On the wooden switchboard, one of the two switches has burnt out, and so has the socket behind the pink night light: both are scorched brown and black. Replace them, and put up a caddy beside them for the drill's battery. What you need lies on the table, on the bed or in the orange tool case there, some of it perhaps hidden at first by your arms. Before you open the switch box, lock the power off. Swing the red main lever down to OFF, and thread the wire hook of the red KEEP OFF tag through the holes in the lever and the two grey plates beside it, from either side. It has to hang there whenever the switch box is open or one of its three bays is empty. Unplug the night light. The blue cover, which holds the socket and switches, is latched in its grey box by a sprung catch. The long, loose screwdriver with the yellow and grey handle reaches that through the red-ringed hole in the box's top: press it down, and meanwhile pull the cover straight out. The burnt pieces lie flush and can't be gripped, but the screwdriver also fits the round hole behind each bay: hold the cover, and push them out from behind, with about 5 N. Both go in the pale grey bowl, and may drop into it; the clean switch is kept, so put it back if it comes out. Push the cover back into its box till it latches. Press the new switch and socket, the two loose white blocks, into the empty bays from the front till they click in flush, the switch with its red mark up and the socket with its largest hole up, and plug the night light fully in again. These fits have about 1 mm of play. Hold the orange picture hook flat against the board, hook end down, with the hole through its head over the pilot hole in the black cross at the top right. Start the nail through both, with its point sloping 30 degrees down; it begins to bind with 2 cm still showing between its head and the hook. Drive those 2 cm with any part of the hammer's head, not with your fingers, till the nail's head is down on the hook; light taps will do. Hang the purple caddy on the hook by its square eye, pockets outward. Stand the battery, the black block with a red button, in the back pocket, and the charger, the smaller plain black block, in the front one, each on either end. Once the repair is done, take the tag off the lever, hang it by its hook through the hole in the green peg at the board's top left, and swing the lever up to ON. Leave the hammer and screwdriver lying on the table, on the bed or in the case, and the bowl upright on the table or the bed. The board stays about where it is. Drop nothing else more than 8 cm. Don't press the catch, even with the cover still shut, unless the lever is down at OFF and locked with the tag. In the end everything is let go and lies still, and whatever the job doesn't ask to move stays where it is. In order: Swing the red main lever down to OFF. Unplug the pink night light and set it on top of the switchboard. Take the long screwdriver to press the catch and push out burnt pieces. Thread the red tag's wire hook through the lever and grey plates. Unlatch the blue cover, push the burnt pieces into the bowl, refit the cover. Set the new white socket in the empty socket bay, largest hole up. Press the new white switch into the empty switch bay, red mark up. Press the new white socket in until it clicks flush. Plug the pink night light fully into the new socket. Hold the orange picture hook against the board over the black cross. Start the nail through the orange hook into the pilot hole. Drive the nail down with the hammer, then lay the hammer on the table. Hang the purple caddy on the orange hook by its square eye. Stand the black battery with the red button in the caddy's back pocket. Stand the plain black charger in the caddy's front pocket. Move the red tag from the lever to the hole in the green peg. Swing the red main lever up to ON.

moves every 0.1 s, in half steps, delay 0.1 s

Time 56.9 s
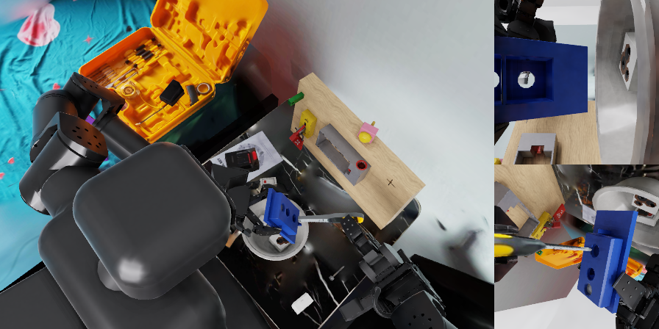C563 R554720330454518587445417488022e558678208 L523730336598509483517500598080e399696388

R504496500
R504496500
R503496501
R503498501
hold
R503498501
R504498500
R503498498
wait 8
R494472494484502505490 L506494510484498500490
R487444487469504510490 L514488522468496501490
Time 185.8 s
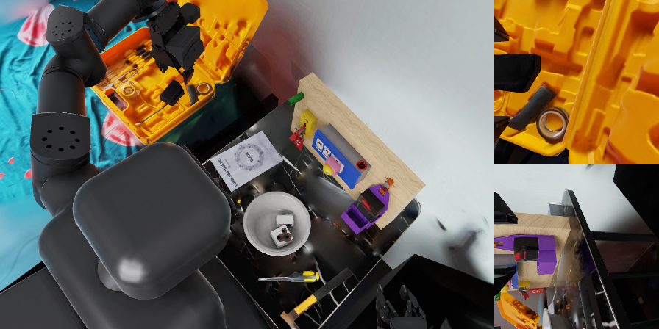C563 R579738297499542591400501499042e549658190 L446751452500600497587499451075e412670402

L486500508
L488500507498498504500
L489500505
L493500500
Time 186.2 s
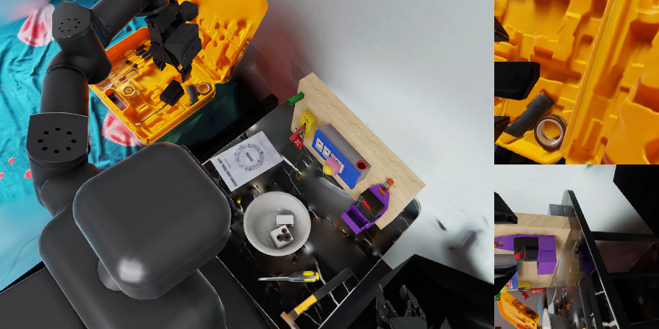C563 R579738297499542591400501499042e549658190 L444751454498600496588500452075e415668402

L496502498
L496502498
L496500498
L496500498
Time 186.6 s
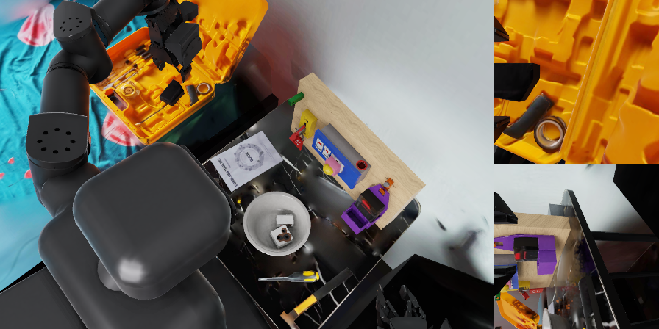C563 R579738297499542591400501499042e549658190 L444751455498600496588500452075e415668402

L496500498
L496500498
L496500498
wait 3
L500524496498506501495
L500544493498510501495
L504544491499510503500
L504536491499508503500
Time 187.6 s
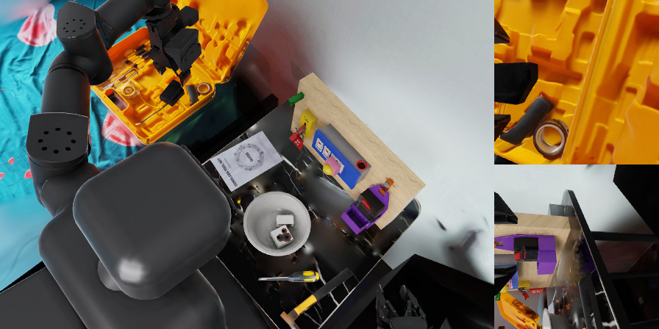C563 R579738297499542591400501499042e549658190 L443756454497600495586500449071e416669402

L501530495
L502526496
L503522498500504500500
L503514498e501492502
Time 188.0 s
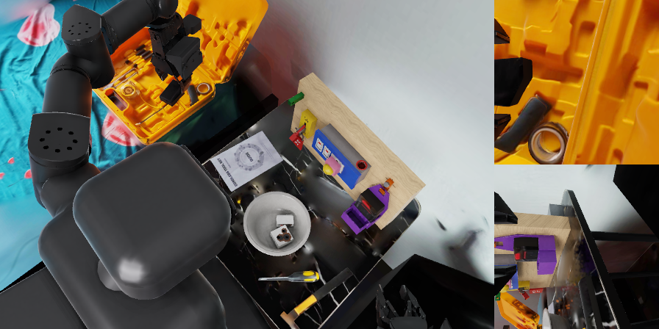C563 R579738297499542591400501499042e549658190 L443761453496600494584500446071e417671402

L502512499e501490502
L497512502
L497516499
L502516499
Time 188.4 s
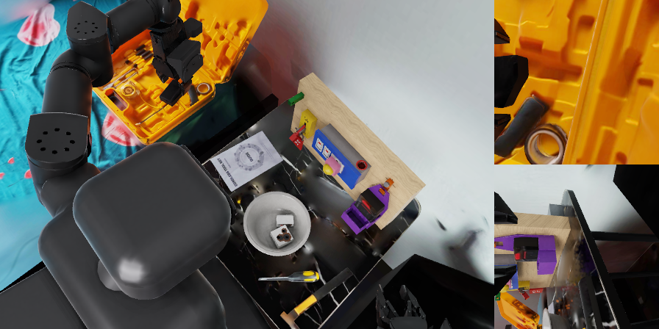C563 R579738297499542591400501499042e549658190 L443764452496600495584500445071e417671402

L502512499
L502506499
L503504501
hold
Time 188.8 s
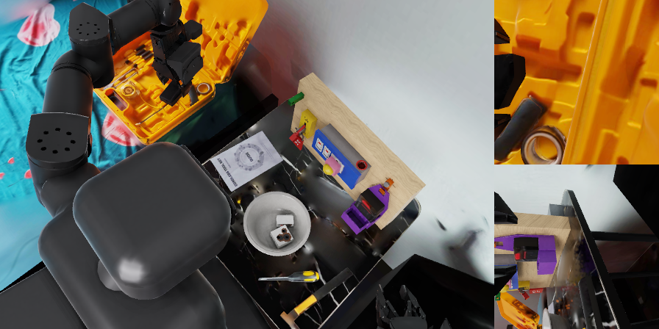C563 R579738297499542591400501499042e549658190 L443765452496600494584500445071e418671402

hold
hold
hold
hold
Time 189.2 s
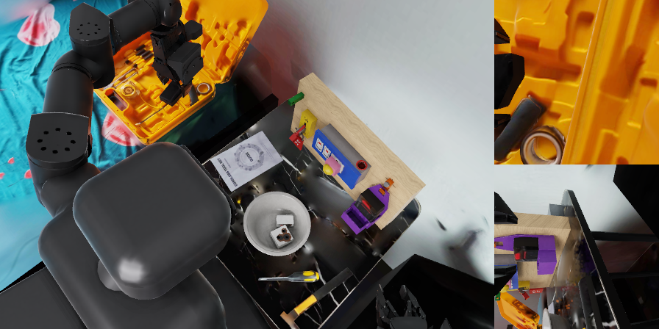C563 R579738297499542591400501499042e549658190 L443766452496600494584500445071e418671402

hold
hold
L502500499500500500460
L500500500500500500460
L497502502501500502460
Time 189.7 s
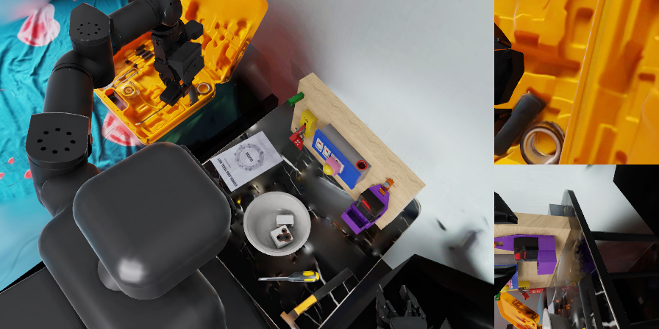C563 R579738297499542591400501499042e549658190 L445765452497600494584499445055e418671402

L490502499501500502460
L490500499501500502460
L490502499499500503460
L493502500
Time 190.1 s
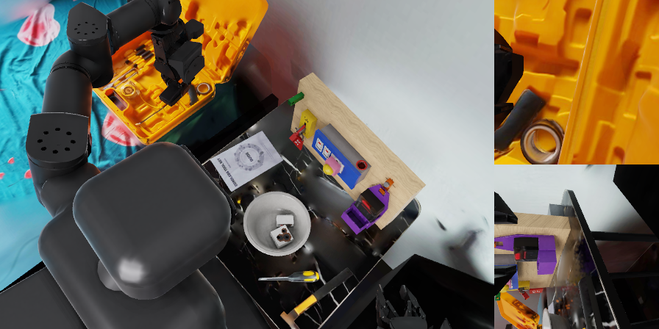C563 R579738297499542591400501499042e549658190 L444765452497600495584499445050e417671402

L495502499
L495502499
L495502499
L495502499
L495502499
L495502499
L495502499
L497502499
hold
L496502500
L497500499
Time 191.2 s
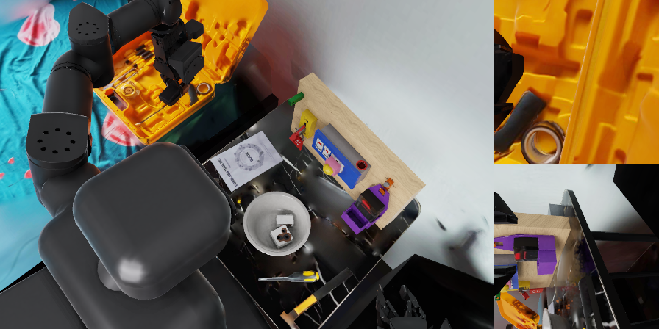C563 R579738297499542591400501499042e549658190 L444765452497600495584500445050e417671402

L497500499
L497502499
L503458493502500499490
L511412487502500496490
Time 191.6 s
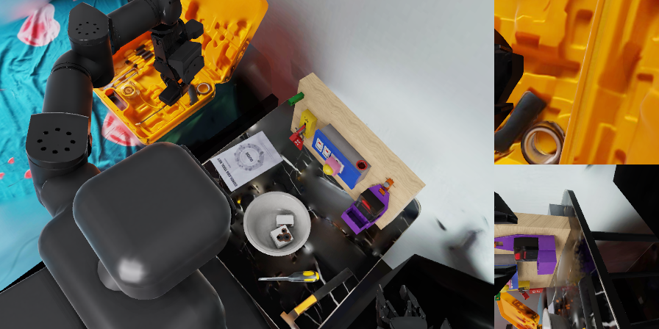C563 R579738297499542591400501499042e549658190 L444764452495600495584501445050e416671402

L536422475506502487490
L559458462509506480490
L558478448507506481490
L537486465505504490490
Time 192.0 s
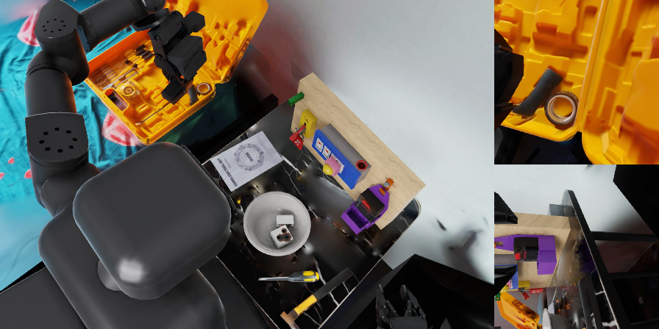C563 R579738297499542591400501499042e549658190 L450752446503600499583497444050e403667400

L537486465505506490490
L549482458508504486490
L556480449508506483490
L539486464506504487490
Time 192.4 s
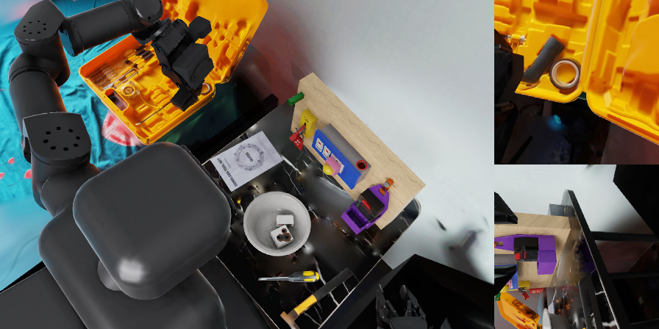C563 R579738297499542591400501499042e549658190 L458750438511599504581493442050e394666398

L537486465507504489490
L548482459508504486490
L558478446508506483490
L536484464504504488490
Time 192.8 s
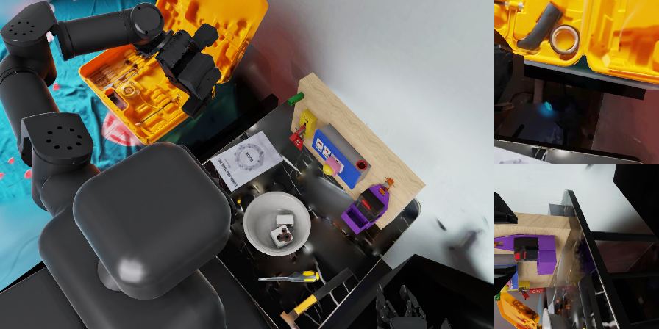C563 R579738297499542591400501499042e549658190 L467747430520597509579489440050e389665396

L536484464504504488490
L548480459509502485490
L556480447509506485490
L536486464505506490490
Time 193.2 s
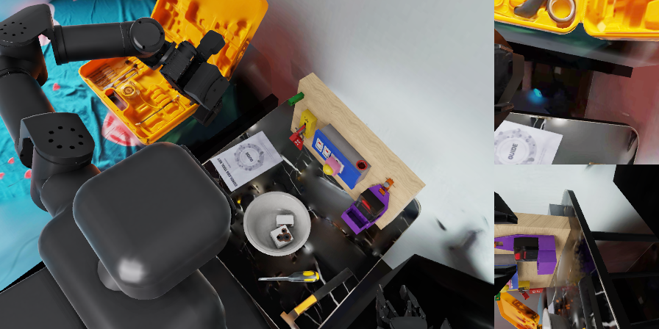C563 R579738297499542591400501499042e549658190 L475744422530595514577485437050e386663394

L534488467507504489490
L544484461509502485490
L554482443508506483490
L535486465505504490490
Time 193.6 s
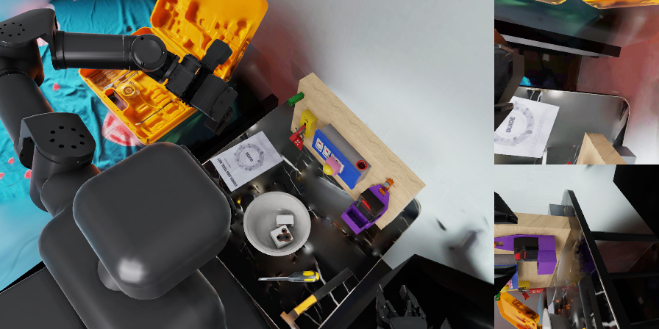C563 R579738297499542591400501499042e549658190 L484742414538590519573482434050e385663394

L535488465506502491490
L548486459511502487490
L558484441508506483490
L537490461505504490490
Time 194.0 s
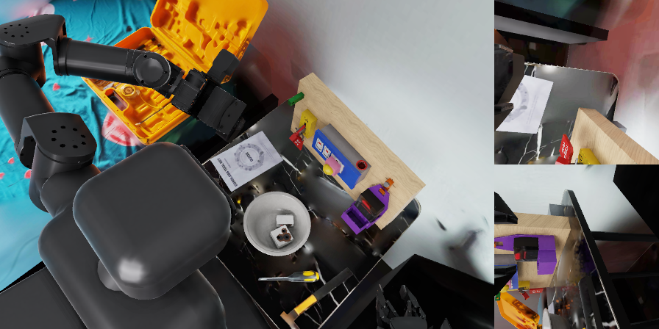C563 R579738297499542591400501499042e549658190 L492739407546586524571481432050e386665394

L538490463507502489490
L547486457511502487490
L555486441509506485490
L535490462507504489490
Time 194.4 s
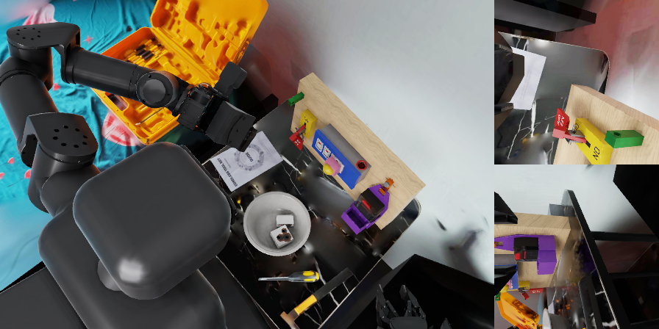C563 R579738297499542591400501499042e549658190 L500737399553580528568479430050e389668395

L535492462507502489490
L547488457511500487490
L557488439512504485490e542560500
L536492464508502490490e526544496
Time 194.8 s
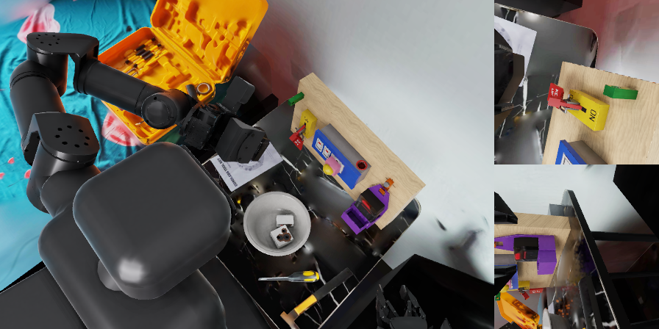C563 R579738297499542591400501499042e549658190 L509736390560573534566480427050e394675396

L537492465505500490490
L547486462512500485490
L556490442513502483490
L534496463506500491490
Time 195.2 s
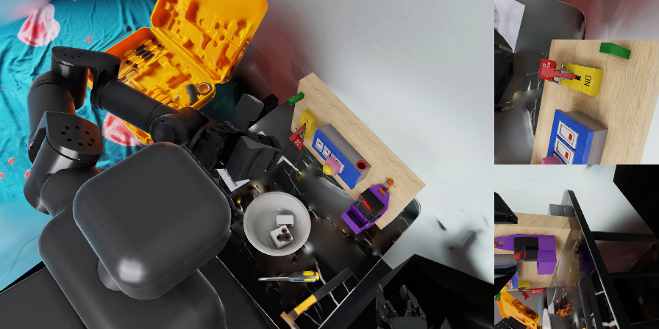C563 R579738297499542591400501499042e549658190 L517734382566564539564480425050e402684395

L535498465506500491490
L548492464513500487490
L555494445514502484490
L534496467508500490490e534542479
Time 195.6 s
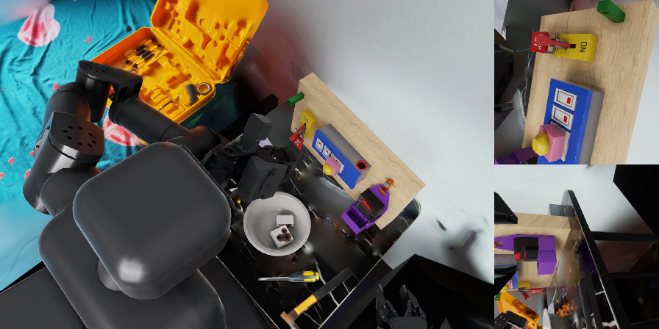C563 R579738297499542591400501499042e549658190 L526733374571555544562481424050e411694392

L534498467509500492490e534544475
L546494465513498487490
L555494448514500484490
L534500467509498492490
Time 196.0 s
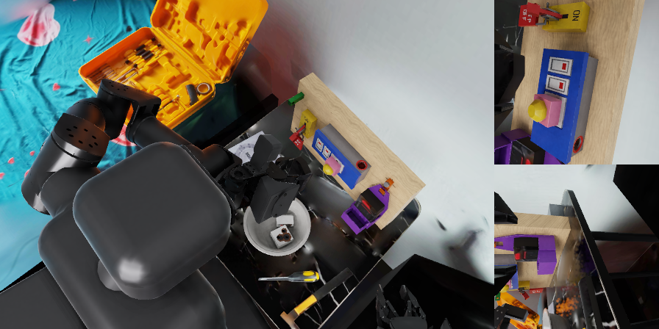C563 R579738297499542591400501499042e549658190 L534732366575545548560482422050e420703387

L534500467509498492490
L547494462513498487490
L555496448515500486490e546550441
L533498470509500492490e521538454
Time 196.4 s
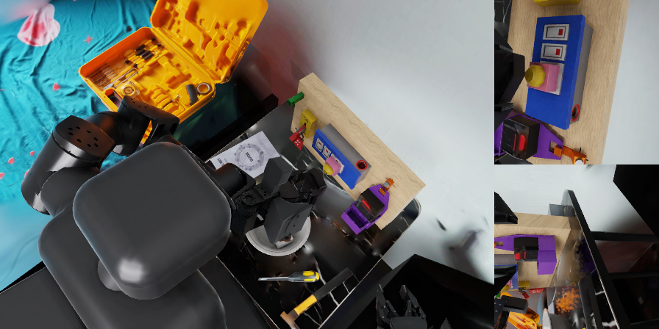C563 R579738297499542591400501499042e549658190 L543731357578534552560485421050e429710380

L533500470509498492490
L546492465515498486490
L555496448515500486490
L533502470509498492490e522526451
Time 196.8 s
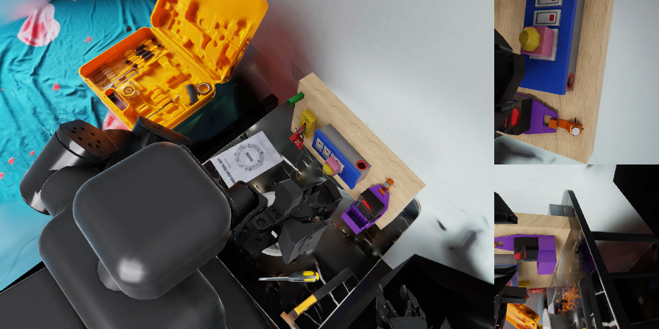C563 R579738297499542591400501499042e549658190 L551730349580523556559487420050e436716370

L536500471509498492490e518528445
L543498471510498489490
L545496466510500489490
L535500476509498492490
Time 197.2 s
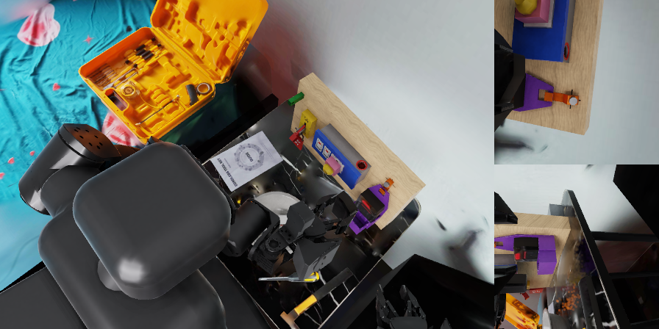C563 R579738297499542591400501499042e549658190 L559730342581513558559489420050e442721360

L521500485507500496490e512508469
L520500502e504506479
L522504513
L523500514
